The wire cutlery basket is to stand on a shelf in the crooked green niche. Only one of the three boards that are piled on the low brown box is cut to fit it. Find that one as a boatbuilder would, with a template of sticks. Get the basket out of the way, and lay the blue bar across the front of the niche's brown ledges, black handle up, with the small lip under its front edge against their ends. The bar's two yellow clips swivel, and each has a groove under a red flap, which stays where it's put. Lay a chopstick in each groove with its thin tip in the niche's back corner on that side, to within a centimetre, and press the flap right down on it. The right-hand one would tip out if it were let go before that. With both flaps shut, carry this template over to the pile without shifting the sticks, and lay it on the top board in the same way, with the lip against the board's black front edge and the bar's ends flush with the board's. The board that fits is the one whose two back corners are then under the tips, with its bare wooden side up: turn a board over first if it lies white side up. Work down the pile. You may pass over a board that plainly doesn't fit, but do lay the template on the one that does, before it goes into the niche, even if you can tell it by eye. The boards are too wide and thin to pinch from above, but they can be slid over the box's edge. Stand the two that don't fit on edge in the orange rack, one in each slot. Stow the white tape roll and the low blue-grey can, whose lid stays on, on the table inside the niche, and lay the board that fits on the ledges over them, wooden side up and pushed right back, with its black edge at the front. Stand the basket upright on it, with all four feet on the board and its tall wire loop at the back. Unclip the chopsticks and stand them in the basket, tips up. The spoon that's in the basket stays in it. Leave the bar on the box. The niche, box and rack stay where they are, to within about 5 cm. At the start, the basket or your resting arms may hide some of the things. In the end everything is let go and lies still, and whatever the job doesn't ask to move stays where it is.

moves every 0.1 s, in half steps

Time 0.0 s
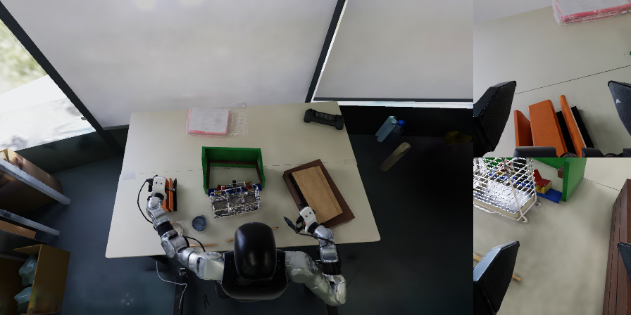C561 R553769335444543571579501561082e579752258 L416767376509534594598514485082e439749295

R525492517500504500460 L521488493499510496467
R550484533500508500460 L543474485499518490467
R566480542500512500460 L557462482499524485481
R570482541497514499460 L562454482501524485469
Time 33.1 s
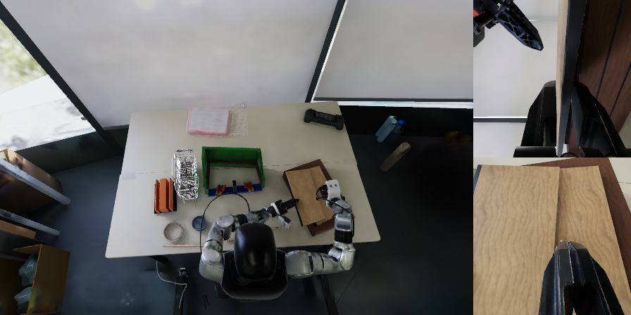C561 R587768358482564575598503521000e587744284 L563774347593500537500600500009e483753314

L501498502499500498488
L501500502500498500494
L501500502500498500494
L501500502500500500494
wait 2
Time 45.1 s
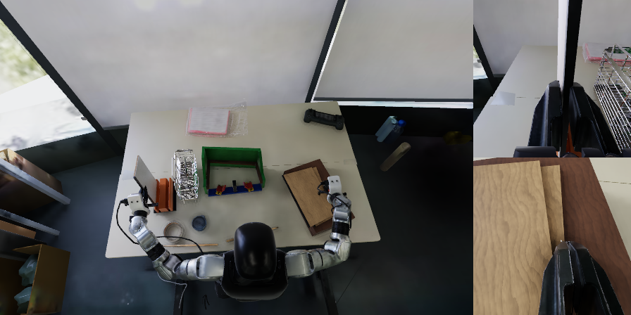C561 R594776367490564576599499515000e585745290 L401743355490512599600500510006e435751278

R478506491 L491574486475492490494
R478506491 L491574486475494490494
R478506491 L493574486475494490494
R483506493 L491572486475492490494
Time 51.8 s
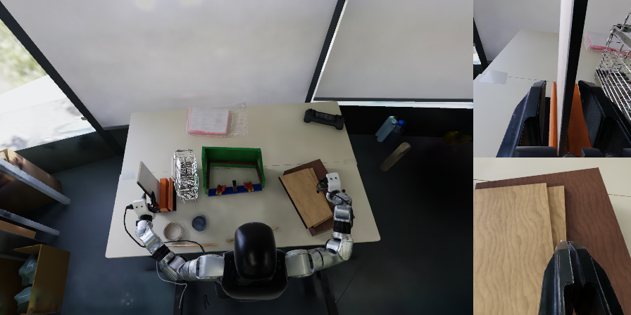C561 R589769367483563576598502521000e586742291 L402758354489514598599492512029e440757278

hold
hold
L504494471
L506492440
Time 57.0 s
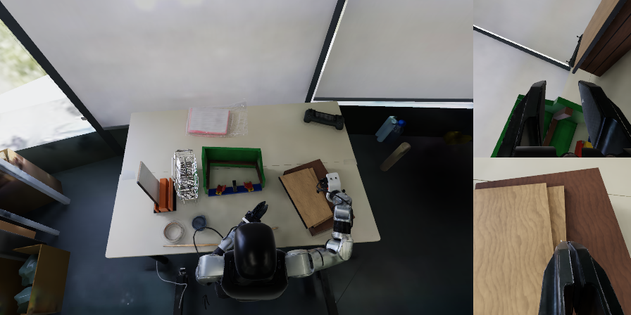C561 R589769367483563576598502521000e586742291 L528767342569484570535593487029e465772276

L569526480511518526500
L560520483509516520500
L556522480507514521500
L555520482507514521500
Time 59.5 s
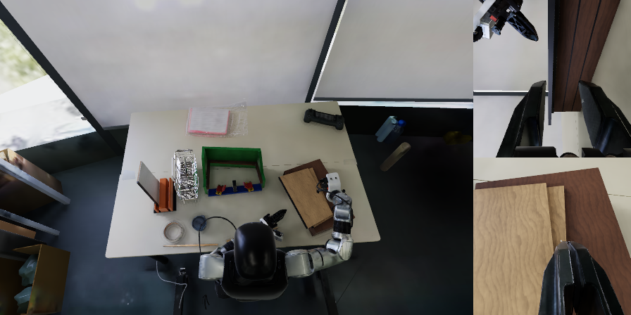C561 R589769367483563576598502521000e586742291 L549778337584503554499600497029e473771286

L511492496
L508494497
L504498499
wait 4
L512488509502500499500
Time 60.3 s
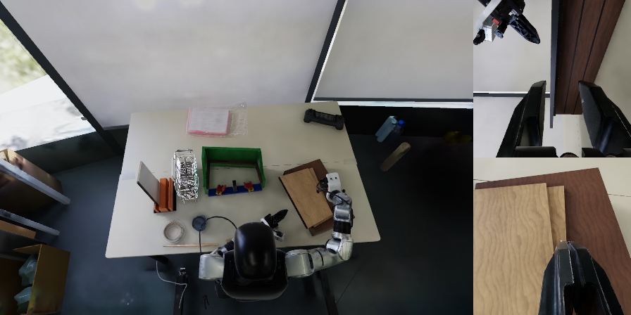C561 R589769367483563576598502521000e586742291 L551777336585502553499600497029e474771287

L520478520506498498500
L528486526
L526498525
L523504522
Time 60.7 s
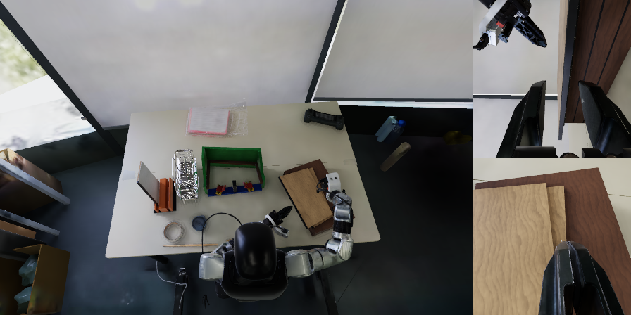C561 R589769367483563576598502521000e586742291 L556774340585500553500600500029e478770290

L512504515
L509504514
L510500511
L513498512
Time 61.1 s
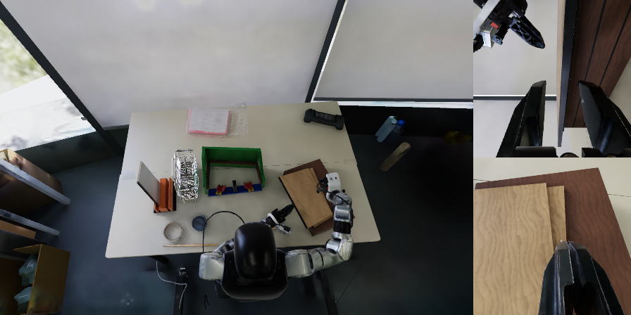C561 R589769367483563576598502521000e586742291 L558775342585500553499600501029e481769292

L513500512
L513500512
L513500512
L506498511
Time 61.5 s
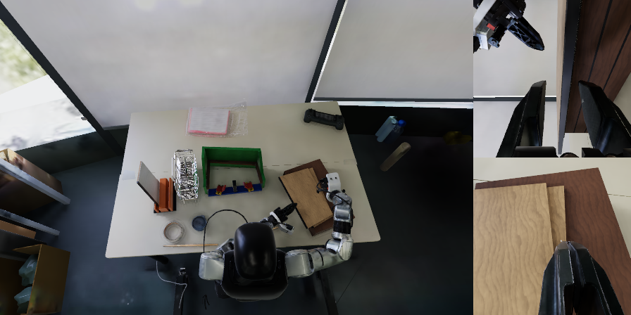C561 R589769367483563576598502521000e586742291 L561775343585500553499600501029e483768294

L502500506497500499470
L499498504497500499470
L499498504500500500485
L499498503500498500494
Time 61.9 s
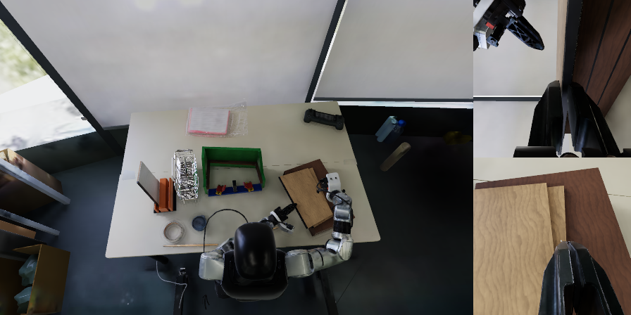C561 R589769367483563576598502521000e586742290 L561775344585500553499600500006e483768294

L499498503500498500494
L499498503500500500494
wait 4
R510474503513502502500 L488478496
R520448503527502505500 L474456488
R527426505539502507500 L447432476499498496494
R526416508543502508500 L428414466501496491494
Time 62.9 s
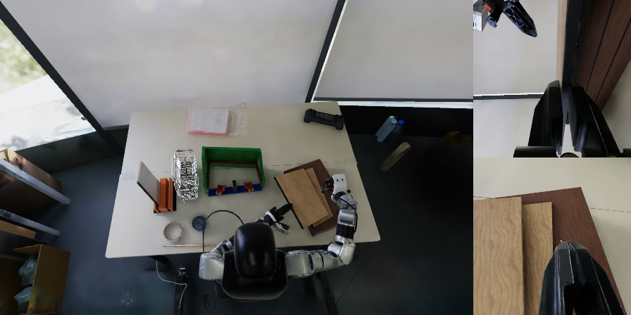C561 R594761367484552584598501518000e587743288 L554771342584504554496600498006e477770292

R515442507532500506500 L427412479502494489494
R501470504516498503500 L434416498504492488494
R496490501505498502500 L438428510502490489494
R496498499 L458454508501492491494
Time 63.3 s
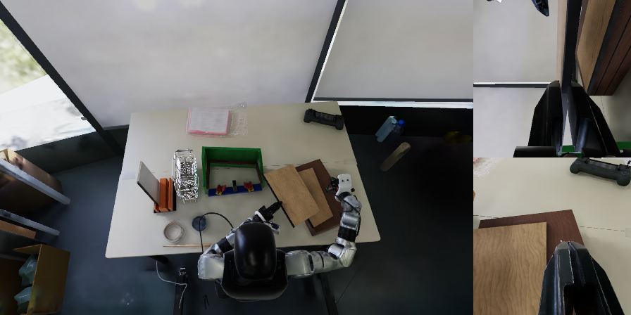C561 R596756367484543589598500518000e587743286 L542759341581501558500600499006e468770288

R496498499 L457456511501492491494
R496500499 L448452514499490492494
R496500499 L434444517499488490494
R496500499 L455456510500492489494
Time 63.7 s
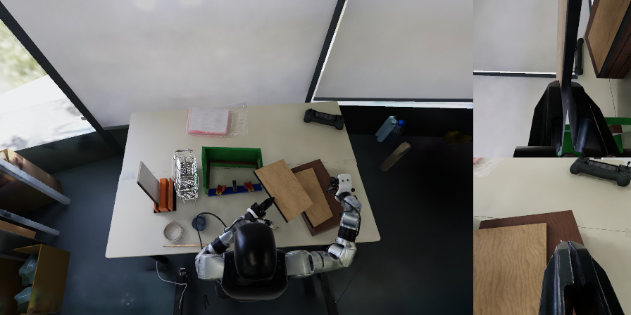C561 R596756367484543589598500518000e587743286 L533752343578499563503600498006e464770288

R496500499 L453460511500492489494
R496500499 L443458514498490488494
R496500499 L431450516497486486494
L428446517498484482494
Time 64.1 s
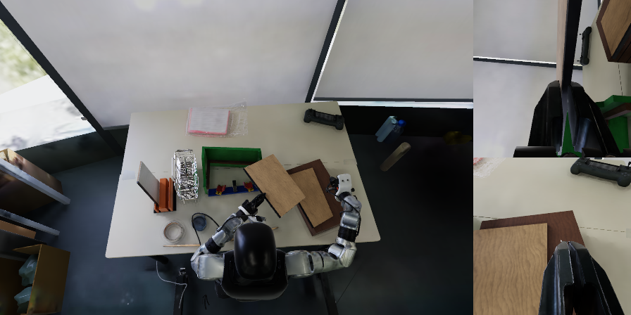C561 R596756367484542589598500518000e587743286 L524746345574496567508600497006e459769287

L425448516497484480494
L426452518495486480494
R468500501503500501500 L427456516494486479494e490500484
R439500501 L431460514494486477494e496502482
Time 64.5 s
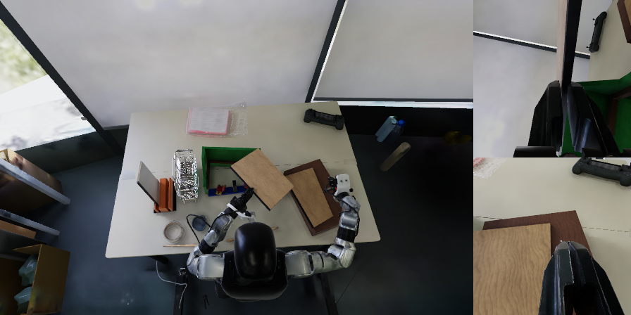C561 R592756367483542589598501518000e586745286 L511738348567491574520598494006e456768285

R420496501504502501500 L429460515496484476494
R441492502 L448470510498488484494
R441496500 L446472511496488484494
R434496500504502499500 L440470511493488481494
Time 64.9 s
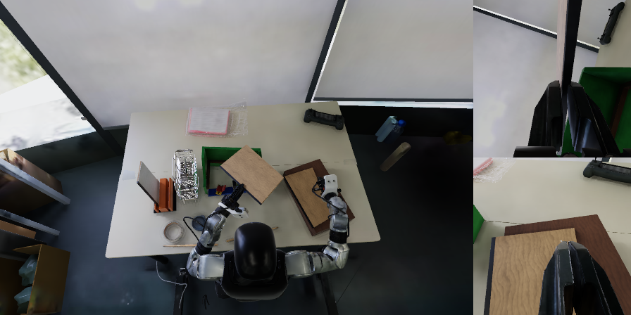C561 R581756367484540590599501517000e583750286 L502733350560486579531595492006e456768283

R418496502 L430466512494486477494
R439496501504500499500 L446474511496488482494
R437498501503500497500 L446476511496488484494
R430502502 L440472511494486483494
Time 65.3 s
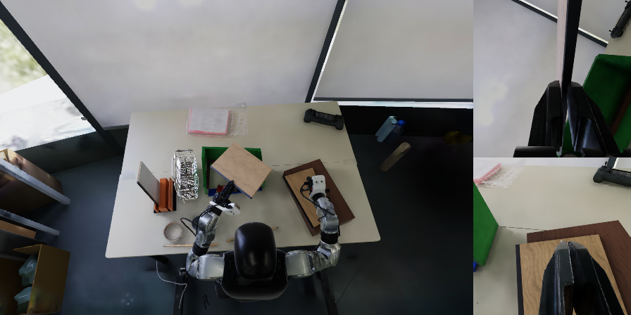C561 R569755368485538592599501516000e578755289 L492729352553484583542590491006e455768283

R413500501504500499500 L430464512494484479494e506502511
R436502499 L446472509496488482494e508502510
R436502499502500499500 L446474509496488482494
R428500500 L440474511494488483494
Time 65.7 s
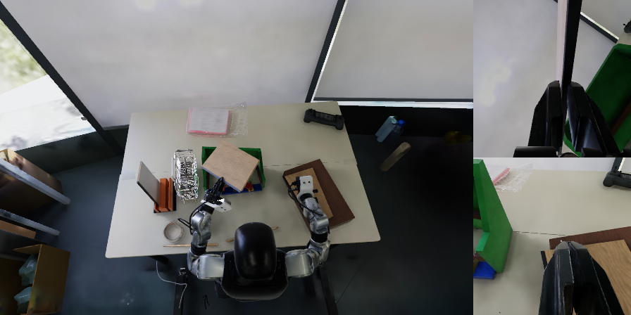C561 R557755368486535593599501514000e572760293 L483724354545481587553584491006e456768285

R411500500502498499500 L431466514494486479494
R434502500e472510516 L446476511496488482494
R432504501503498497500e474508511 L445478511494488483494
R420502501 L438476511491486482494
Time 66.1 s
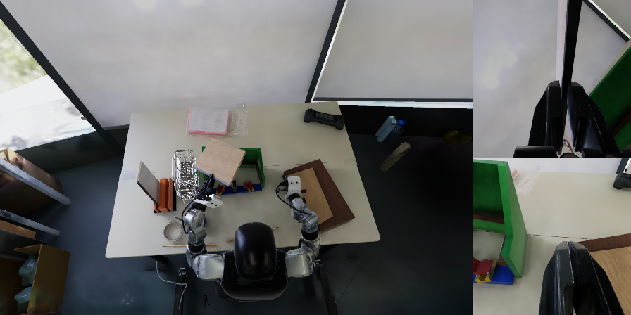C561 R546755368488534593599500513000e565762297 L474719356537480591563577491006e455766289

R405502502 L428468513493484479494
R430498502 L445482511494488483494
R435508502502496495514 L443482512494488483494
R427514503505496496508e476506504 L437476514491486482494
